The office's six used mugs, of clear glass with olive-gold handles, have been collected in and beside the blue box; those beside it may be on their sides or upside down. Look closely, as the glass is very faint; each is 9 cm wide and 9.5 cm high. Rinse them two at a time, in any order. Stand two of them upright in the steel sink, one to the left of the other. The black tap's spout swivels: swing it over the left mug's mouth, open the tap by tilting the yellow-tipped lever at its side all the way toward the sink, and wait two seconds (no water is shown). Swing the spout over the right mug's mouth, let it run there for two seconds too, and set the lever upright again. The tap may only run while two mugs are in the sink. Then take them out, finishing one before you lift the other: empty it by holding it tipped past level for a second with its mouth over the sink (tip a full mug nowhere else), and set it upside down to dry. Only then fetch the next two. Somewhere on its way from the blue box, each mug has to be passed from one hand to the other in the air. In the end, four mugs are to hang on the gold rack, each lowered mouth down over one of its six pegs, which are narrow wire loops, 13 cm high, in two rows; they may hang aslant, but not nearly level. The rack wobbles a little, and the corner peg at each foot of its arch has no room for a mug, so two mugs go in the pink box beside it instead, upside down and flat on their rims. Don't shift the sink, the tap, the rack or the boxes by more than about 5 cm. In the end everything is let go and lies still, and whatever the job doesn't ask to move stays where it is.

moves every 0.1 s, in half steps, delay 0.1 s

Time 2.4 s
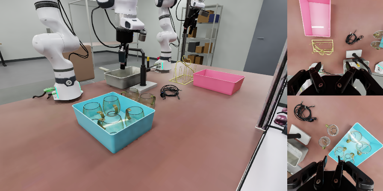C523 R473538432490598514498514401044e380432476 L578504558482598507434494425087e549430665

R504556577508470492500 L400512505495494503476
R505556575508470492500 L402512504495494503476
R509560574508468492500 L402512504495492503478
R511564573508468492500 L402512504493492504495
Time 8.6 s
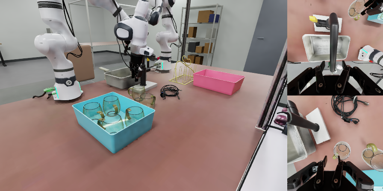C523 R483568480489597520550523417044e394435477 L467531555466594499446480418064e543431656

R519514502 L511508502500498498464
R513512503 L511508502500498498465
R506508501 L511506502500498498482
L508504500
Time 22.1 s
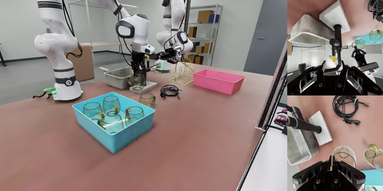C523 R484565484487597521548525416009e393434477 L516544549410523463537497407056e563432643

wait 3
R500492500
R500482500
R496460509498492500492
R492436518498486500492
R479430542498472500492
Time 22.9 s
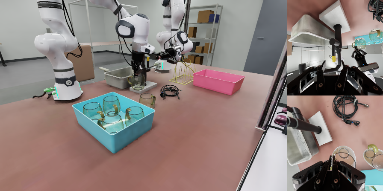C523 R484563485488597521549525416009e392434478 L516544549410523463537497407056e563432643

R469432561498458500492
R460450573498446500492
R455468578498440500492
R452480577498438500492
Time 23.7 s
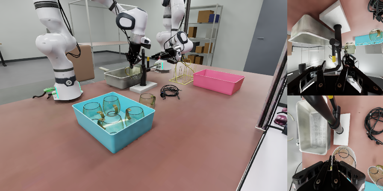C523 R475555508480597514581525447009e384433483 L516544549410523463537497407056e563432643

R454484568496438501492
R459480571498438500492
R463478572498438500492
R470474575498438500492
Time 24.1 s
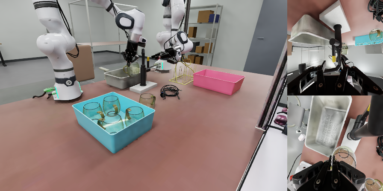C523 R468555522477597507594524476009e383433486 L516544549410523463537497407056e563432643

R477472577498438500492
R486474581498438500492
R493480584499438502492
R498490587499440502492
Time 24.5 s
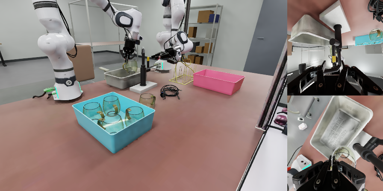C523 R463552534478598499597522503009e382433488 L516544549410523464537497407056e563432643

R503498592499440504492
R506508595499440506492
R508512597500438508492
R510514596500438508492
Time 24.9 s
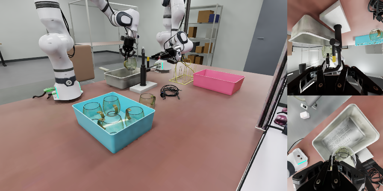C523 R462552548481598492593521531009e387434490 L516544549410523464537497407056e563432643

R511516598500440508492
R511528592498444509492
R510540588498446509492
R512562569498458509492
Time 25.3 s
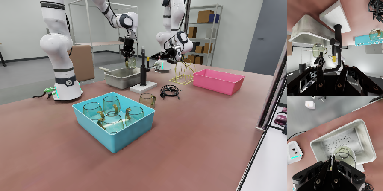C523 R461555561483598486581522555009e397437493 L516544549410523464537497407056e563432643

R513578555500466508492
R516590535501478506492
R518590523501486506492
R515570513501492504492
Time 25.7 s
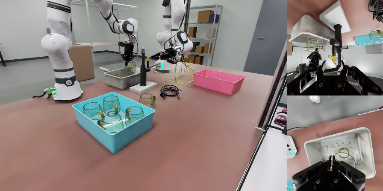C523 R461565566483597484574523563009e406441496 L516544549410523464537497407056e563432643

R514558509500494502492
R514548509
R512542509
R510540508
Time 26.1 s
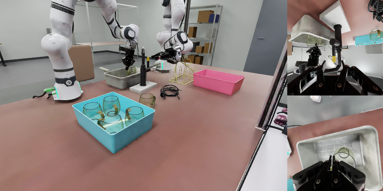C523 R462575567482597484572524565009e412444498 L516544549410523464537497407056e563432643

R508534506
R508532506
R507528504
R507528504
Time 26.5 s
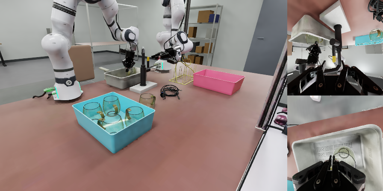C523 R462579567482597484572524566009e415446498 L516544549410523464537497407056e563432643

R507526504
R507524504
R507524504
R507518503
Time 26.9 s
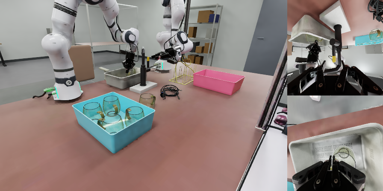C523 R462581567482597484572524566009e416447499 L516544549410523464537497407056e563432643

R507514503
R507512503
R507510504
R507510504
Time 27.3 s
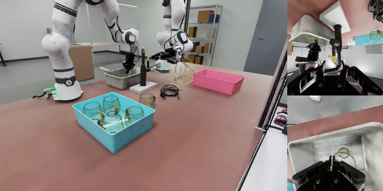C523 R462582567482597484572524566009e417447499 L516544549410523464537497407056e563432643

R505508505
R505506505498500500536
R505502505500500500536
R505500503500500500536
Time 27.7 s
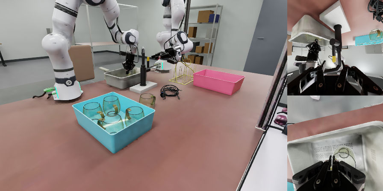C523 R462583568483597484572524566019e417448499 L516544549410523464537497407056e563432643

R502500500500500502525
R497502497499500502512
R495504495
R495504497
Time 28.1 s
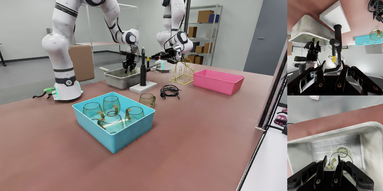C523 R463582568483597484572523566044e418448499 L516544549410523464537497407056e563432643

R497502497
hold
hold
hold
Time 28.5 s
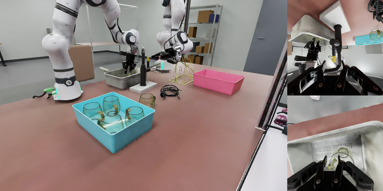C523 R463583568482597483572524565044e418449499 L516544549410523464537497407056e563432643

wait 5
R500490502
R503482503
R508456506
R510434508
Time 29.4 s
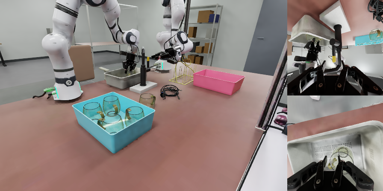C523 R463582568482597483572525565044e418448499 L516544549410523464537497407056e563432643

R506418490502508500500
R501410471502516500500
R490424441502526501500
R482440416502532501500
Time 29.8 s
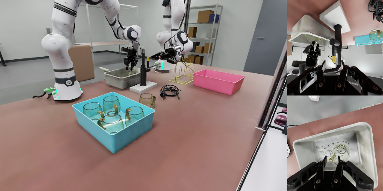C523 R466573567482597483574525562044e415446498 L516544549410523464537497407056e563432643

R473460402504536499500
R467472393502538500500
R466476391503540497500
R469476394503540495500
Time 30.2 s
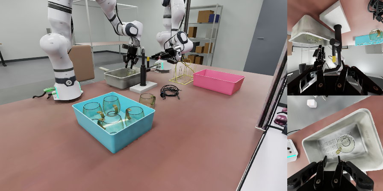C523 R465567553476596487584527547044e406440493 L516544549410523464537497407056e563432643

R472476396503542493500
R474476395503542493500
R476478397503542493500
R478480396503544493500
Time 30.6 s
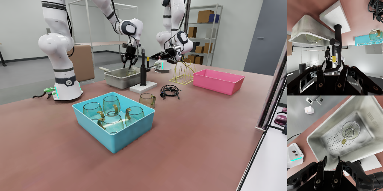C523 R463564539474596491591528530044e396436489 L516544549410523464537497407056e563432643

R482482397502546491500
R487484398502546491500
R491488399502548491500
R494490403502550491500
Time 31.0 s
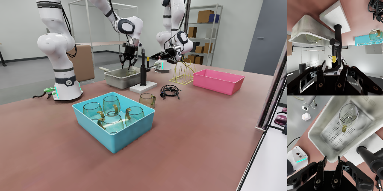C523 R463563526473596495595528513044e389434487 L516544549410523464537497407056e563432643

R498494404504552493500
R503496407504554493500
R509498407503554493500
R514502410502556491500
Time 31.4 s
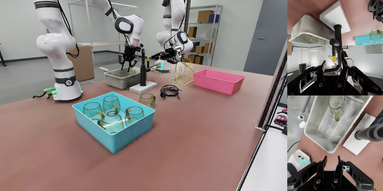C523 R464562511473596501596527490044e385433485 L516544549410523464537497407056e563432643

R521504415502556491500
R524508418503558493500
R531512423503558493500
R539518427503558493500
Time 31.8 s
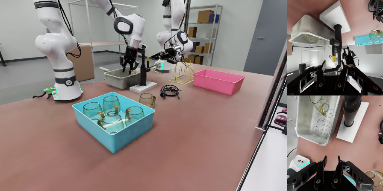C523 R469563497475597507590526465044e385433483 L516544549410523464537497407056e563432643

R546524432505558495500
R551530437505558497500
R557530437505556497500
R564526438505556497500
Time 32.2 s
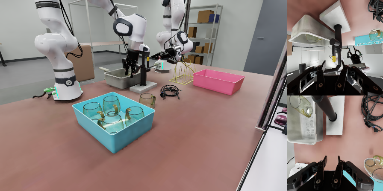C523 R475565483480597512576523439044e389433479 L516544549410523464537497407056e563432643

R565524436505554497500
R567520435505554497500
R567518433505554497500
R566516431505552497500
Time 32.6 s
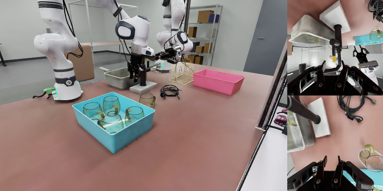C523 R483568472484597516558523422044e396435475 L516544549410523464537497407056e563432643

R566514431505550497500
R566512429505550497500
R564510432505548497500
R559508437505542495500
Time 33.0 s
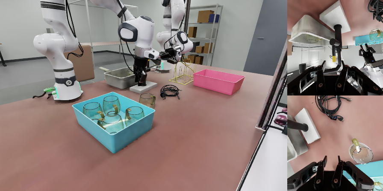C523 R490570462487597519542523412044e402437470 L516544549410523464537497407056e563432643

R550506451505534495500
R544504459505530495500
R538502469505526495500
R532500472505522495500
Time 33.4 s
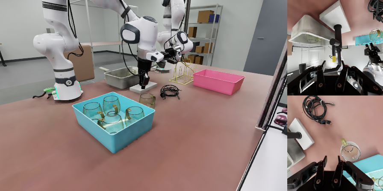C523 R496570453491597521527523406044e406440466 L516544549410523464537497407056e563432643

R529500477505520495500
R526500480505518495500
R523500484505516495500
R521500485503516495500
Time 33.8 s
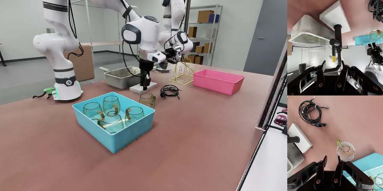C523 R498570450492597522522523405044e408440465 L516544549410523464537497407056e563432643

R521500485503516495500
R521500485503516495500
R520500487505512495500
R517500492505510495500
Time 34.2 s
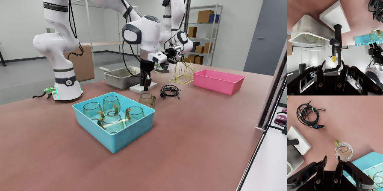C523 R500570448493597522518523404044e409441464 L516544549410523464537497407056e563432643

R514500497505508495500
R512500499505508495500
R510500500503508495500
R510500500503508495500
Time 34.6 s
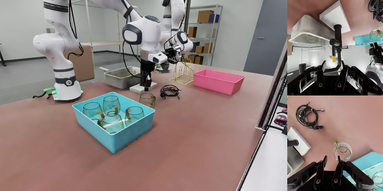C523 R501570447494597522516523404044e409441464 L516544549410523464537497407056e563432643

R510500498503506497500
R506500499
hold
hold
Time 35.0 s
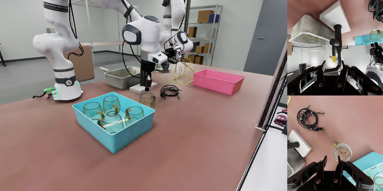C523 R502570447496597524514524404044e409441464 L516544549410523464537497407056e563432643

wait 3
R500506500
R498512500
R498528499
R495540497
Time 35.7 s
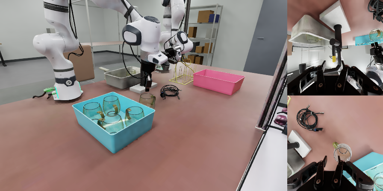C523 R502571446496597524513524404044e410442463 L516544549410523464537497407056e563432643

R494550501
R491554506
R490548511
R491542512
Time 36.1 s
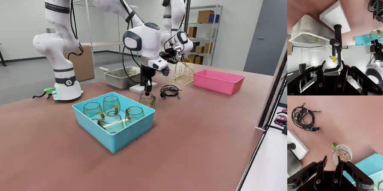C523 R502579446496597524512524404044e413444461 L516544549410523464537497407056e563432643

R489534513
R488528511
R488520509
R488514509
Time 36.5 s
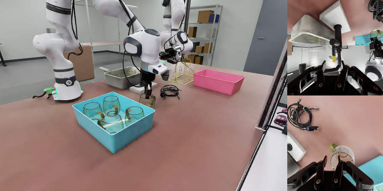C523 R502583447496597524512525404044e416446460 L516544549410523464537497407056e563432643

R487508507
R489504507
R489502507
R489502507
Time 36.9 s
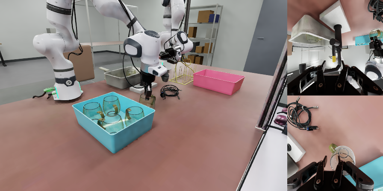C523 R502585448496597524512525404044e417446460 L516544549410523464537497407056e563432643

R487502507
R487502505
R489500505500496498460
R491498504500496498460
R495494503500498498460
R497492503500498498472
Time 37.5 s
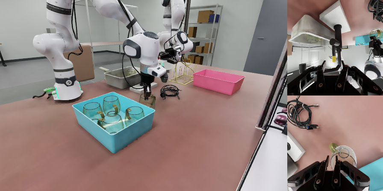C523 R501586448496597524514525404012e417446460 L516544549410523464537497407056e563432643

R496490501498500500488
R494492501498500500491
R498490499498500500491
R500490498498500500491
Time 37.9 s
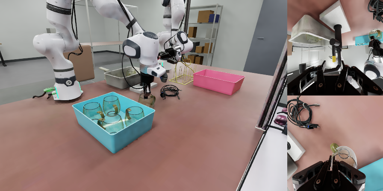C523 R501586449496597524514525404009e416446461 L516544549410523464537497407056e563432643

R501492496
R501494496
R499498496
hold
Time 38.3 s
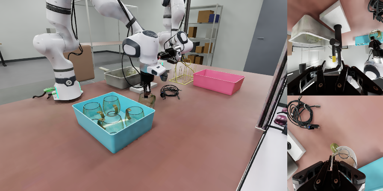C523 R501585449497597524515524404009e415445461 L516544549410523464537497407056e563432643

R498494499
R498488499
R498468499
R498452499
R498432499
R498422499
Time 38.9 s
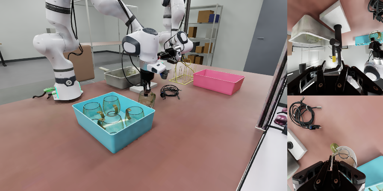C523 R501580449497597524515524404009e413444462 L516544549410523464537497407056e563432643

R500420498
R499426496
R501444496
R503462493
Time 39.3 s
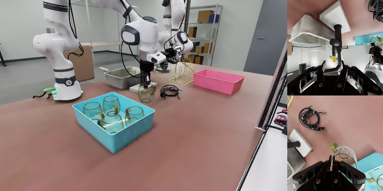C523 R500568449497597524516524404009e407440465 L516544549410523464537497407056e563432643

R504480491
R504494491
R504500491
R504500491
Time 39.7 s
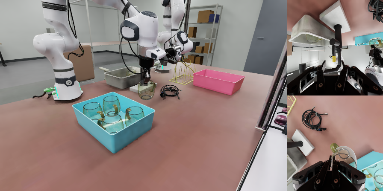C523 R500566449497597524515524404009e405439466 L516544549410523464537497407056e563432643

R506500490
R506500490
R506500492
R508500492
R507504494
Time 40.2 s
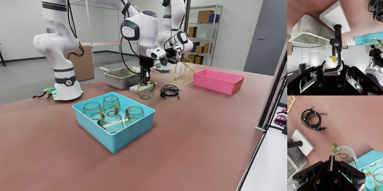C523 R500565449496597523515524404009e405439466 L516544549410523464537497407056e563432643

R507506496
R505508497
R503508497
R502506500
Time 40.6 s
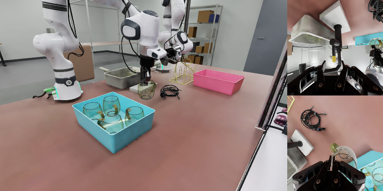C523 R501565448496597523514524404009e406439466 L516544549410523464537497407056e563432643

hold
hold
hold
hold
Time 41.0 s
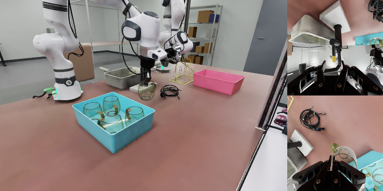C523 R501566448496597524514524404009e407440465 L516544549410523464537497407056e563432643

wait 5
R498490499
R498480500
R494458510500504500491
R488438519500510500491
R473438541500522498491
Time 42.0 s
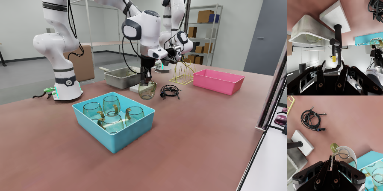C523 R501564448495597524514524404009e406439466 L516544549410523464537497407056e563432643

R461446562500530498491
R447470582500538498491
R438488595501542498491
R436500597501544496491
